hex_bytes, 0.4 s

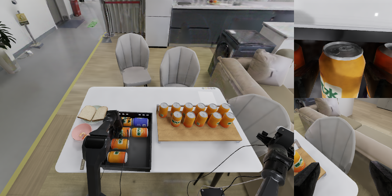R 623 604 321, 67 44 60, 68 -4 -73, 83. L -176 863 512, 8 99 7, 3 -7 100, 74. Camera 895, 1 71 70, 100 -1 0

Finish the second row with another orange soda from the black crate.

80080080080080080001A8037F98058068107FE9BE
